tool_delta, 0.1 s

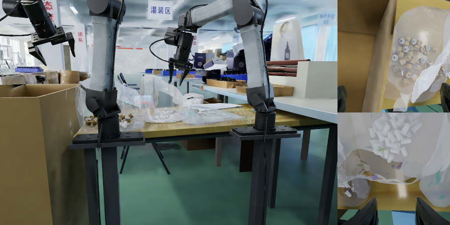R 28 56 994, -25 97 5, 97 24 6, 40. L -387 -37 843, 8 81 58, 90 -30 31, 97. Camera 220, 0 19 98, 100 0 0

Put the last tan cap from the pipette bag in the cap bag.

R533556496500495560501 L500500500500500500501
